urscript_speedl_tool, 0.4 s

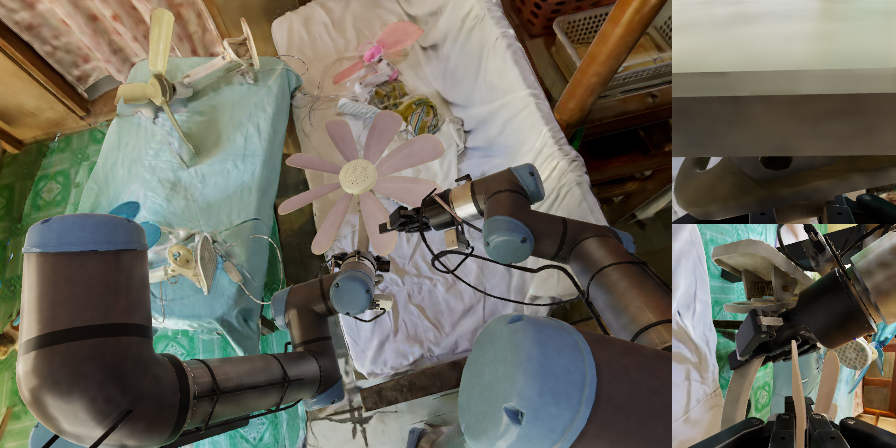R 59 840 329, -80 60 -3, -59 -80 -8, 8. L 6 960 305, 7 86 51, -99 1 12, 32. Camera 1027, -6 92 38, 100 6 0

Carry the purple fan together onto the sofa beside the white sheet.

speedl(in_tool([0.029, -0.043, -0.009, 0.03, -0.12, 0.09]), a=5) # right
rq_move(255) # right
speedl(in_tool([0.027, -0.034, 0.022, 0.10, -0.02, 0.12]), a=5) # left
rq_move(255) # left
